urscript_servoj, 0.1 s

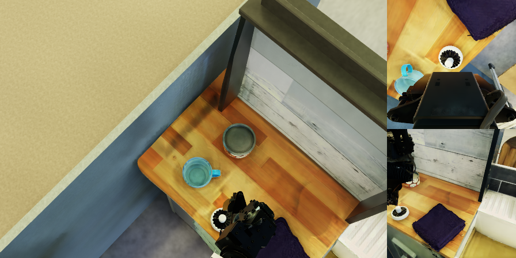R joints 5 1 33 17 57 49, 256 60 86, -2 22 -98, -81 -57 -11, 35. Camera 153 55 895, 22 19 -96, 66 -75 0
servoj([0.0882, 0.0114, 0.5773, 0.2927, 0.9931, 0.8586])
rq_move(66)

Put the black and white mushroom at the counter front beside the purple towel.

servoj([0.0729, -0.0098, 0.5660, 0.2708, 1.0127, 0.8538])
rq_move(64)
